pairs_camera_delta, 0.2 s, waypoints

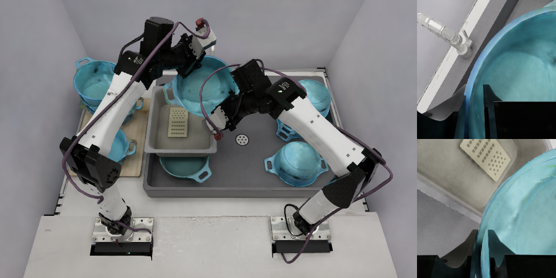R 33 -84 821, -66 22 72, -53 -81 -25, 11. L -34 -235 818, 67 -29 68, 49 86 -12, 14. Camera 975, 2 -50 -87

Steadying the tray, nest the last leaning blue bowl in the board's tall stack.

R: position x=+2 y=+3 z=+1 rotation rx=-0.1 ry=+0.5 rz=-0.1 grip=+21 | L: position x=-1 y=+0 z=-3 rotation rx=+0.1 ry=+0.3 rz=+0.2 grip=-14
